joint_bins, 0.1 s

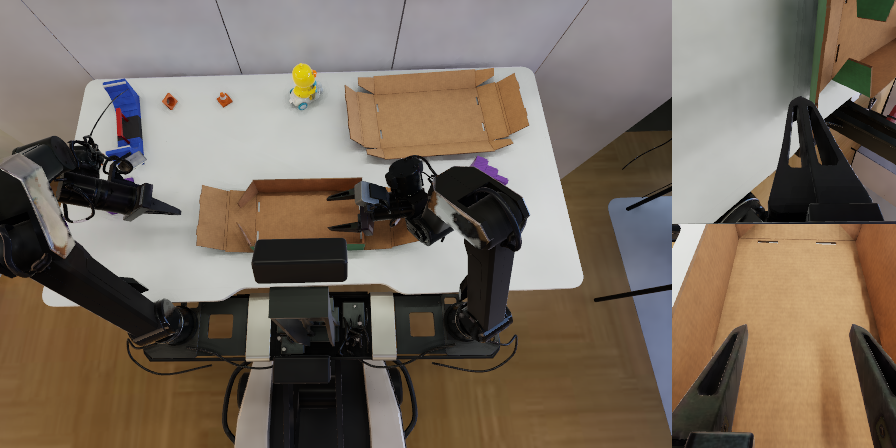R joints 31 118 -22 -64 57 -27, 227 -35 56, -1 95 -30, 100 1 0, 64. L joints 22 108 -63 64 -42 28, 227 305 80, 2 -70 -71, 0 -71 70, 0. Camera -48 -36 820, 31 0 -95, -1 -100 0

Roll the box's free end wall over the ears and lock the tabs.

128 128 128 128 128 128 168 129 129 129 126 128 129 0
